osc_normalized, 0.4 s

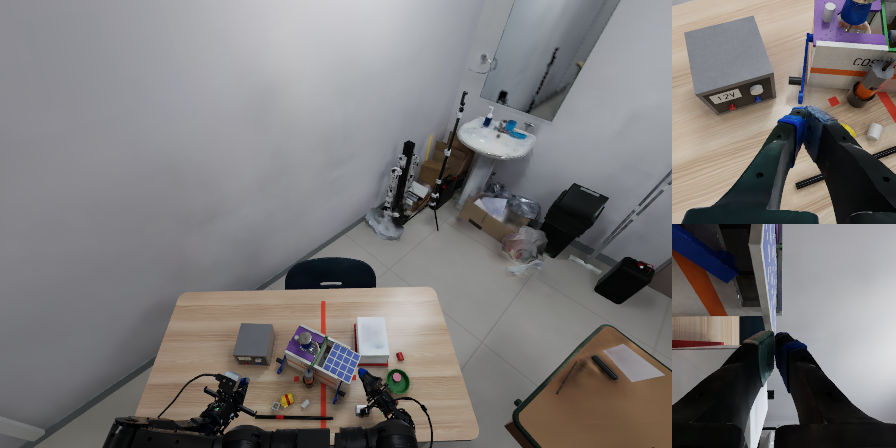R 271 -136 123, 80 59 0, -1 2 100, 0. L 212 226 247, 78 -34 -53, -40 -92 0, 0. Camera -86 -20 1222, 70 -3 -71, -3 -100 2

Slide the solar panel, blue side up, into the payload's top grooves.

[0.058, 0.112, -0.004, 0.000, 0.000, 0.000, 1.00, 0.000, 0.000, 0.000, 0.000, 0.000, 0.000, 1.00]
